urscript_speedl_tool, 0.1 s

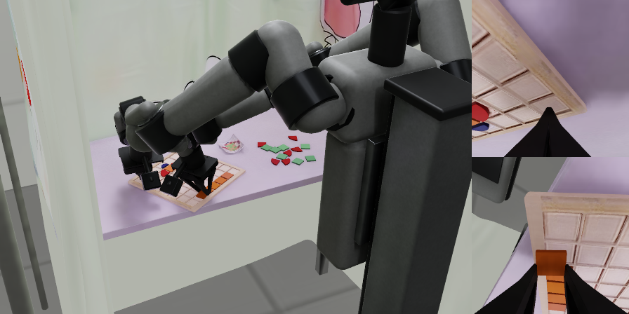R -80 841 1220, 23 96 13, -80 11 60, 24. L -249 849 1296, -14 93 33, -92 0 -39, 0. Camera 867, 0 52 85, 100 0 0

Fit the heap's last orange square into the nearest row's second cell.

speedl(in_tool([0.009, -0.006, 0.023, 0.04, -0.02, 0.03]), a=5) # right
rq_move(203) # right
speedl(in_tool([0.002, 0.003, -0.001, 0.00, 0.00, 0.00]), a=5) # left
rq_move(255) # left
